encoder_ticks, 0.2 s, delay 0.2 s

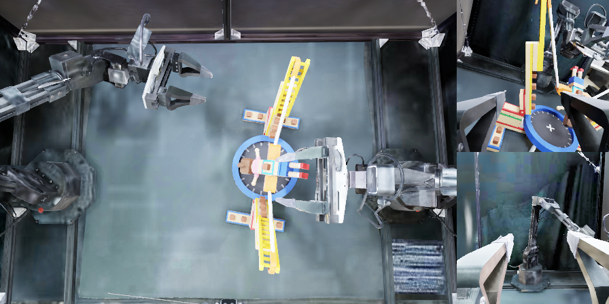R joints -5 -24 60 -5 -65 3, 10 -94 356, -1 89 45, 100 0 3, 57. L joints 52 7 34 71 -69 -68, 210 49 235, -17 -98 -1, -91 16 39, 61. Camera 0 -7 853, 11 1 -99, 0 -100 -1
1990,1777,2731,1990,1314,2076,57,2643,2131,2434,2855,1262,1270,61

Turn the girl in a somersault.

1977,1877,2847,2019,1119,2057,57,2643,2131,2434,2855,1262,1270,61
